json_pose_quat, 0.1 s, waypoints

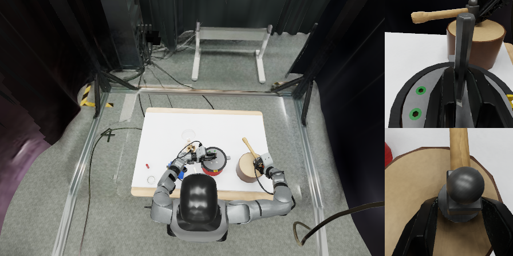R 300 -320 131, 67 32 -67, 43 -90 0, 40. L 321 -85 158, 14 -97 -19, -99 -14 -1, 11. Camera -124 22 1224, 50 1 -87, 2 -100 0
{"right": {"position": [0.300, -0.320, 0.131], "rotation": [0.088, -0.892, -0.200, -0.396], "gripper": 0.040}, "left": {"position": [0.321, -0.085, 0.158], "rotation": [0.415, 0.579, -0.507, 0.484], "gripper": 0.011}}

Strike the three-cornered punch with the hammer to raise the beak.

{"right": {"position": [0.299, -0.321, 0.131], "rotation": [0.089, -0.893, -0.197, -0.395], "gripper": 0.000}, "left": {"rotation": [0.413, 0.582, -0.505, 0.485], "gripper": 0.000}}
